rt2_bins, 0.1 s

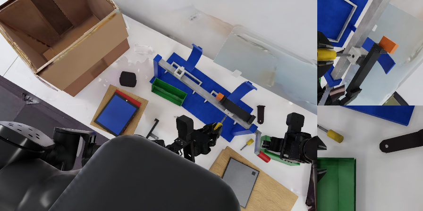R 379 -394 72, 0 0 -100, 15 -99 0, 31. L 316 -135 225, 82 -44 -37, -11 -75 65, 18. Camera 159 20 966, 17 9 -98, 47 -88 0

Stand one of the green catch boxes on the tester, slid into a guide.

0 129 128 122 128 128 128 179 132 128 128 128 128 128 255
